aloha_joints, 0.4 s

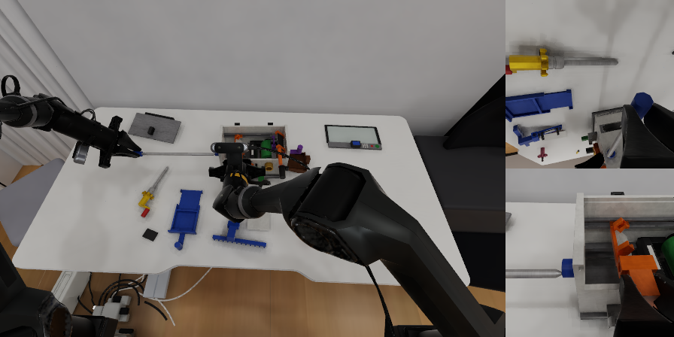R joints 56 145 -88 79 -48 -45, 424 50 110, 87 2 -50, 3 -100 2, 20. L joints 22 131 -86 -40 56 -44, 432 345 121, 15 -51 -85, 98 1 17, 14. Camera 22 -2 684, 54 2 -84, 3 -100 0
[0.376, 2.289, -1.503, -0.704, 0.976, -0.772, 0.14, 0.984, 2.532, -1.528, 1.384, -0.830, -0.789, 0.20]

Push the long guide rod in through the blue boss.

[0.350, 2.284, -1.490, -0.714, 0.952, -0.789, 0.00, 0.984, 2.532, -1.528, 1.384, -0.830, -0.789, 0.00]
